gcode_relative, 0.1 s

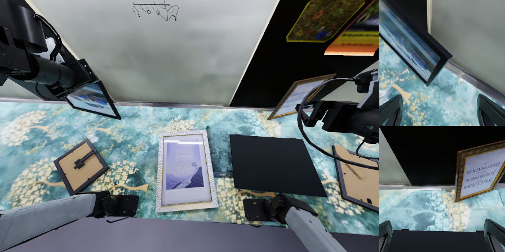R 274 -359 288, 81 -1 -59, -2 -100 -2, 98. L 377 373 282, 62 27 -74, 51 -85 12, 78. Camera 64 1 553, 48 2 -88, 2 -100 -1

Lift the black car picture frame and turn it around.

T2 G91 G1 X8.4 Y1.4 Z-2.3 A-0.7 B1.1 C3.7 S77.2
